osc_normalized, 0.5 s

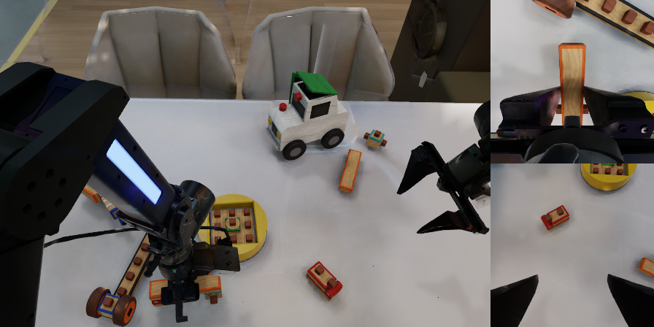R 313 -294 175, -1 50 -87, 100 3 0, 77. L 273 109 57, 1 1 -100, 100 2 1, 31. Camera 5 27 702, 64 -7 -76, -11 -99 0

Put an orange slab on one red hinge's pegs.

[0.000, 0.000, 0.000, 0.000, 0.000, 0.000, -0.86, -0.001, 0.004, -0.053, 0.000, 0.000, 0.000, 1.00]
